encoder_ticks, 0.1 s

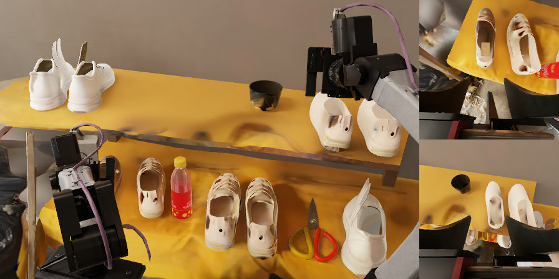R joints 34 73 86 -37 22 9, 338 -152 418, 91 17 -37, 18 -98 0, 87. L joints 40 33 12 -16 19 13, 197 409 114, 78 22 -58, 29 -96 2, 87. Camera -592 -130 827, 82 23 -52, 27 -96 0
2438,2881,3028,1630,2300,2153,87,2499,2427,2179,1866,2264,2191,87

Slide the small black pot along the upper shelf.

2486,2941,3028,1676,2385,2179,87,2527,2525,2131,1984,2294,2228,87
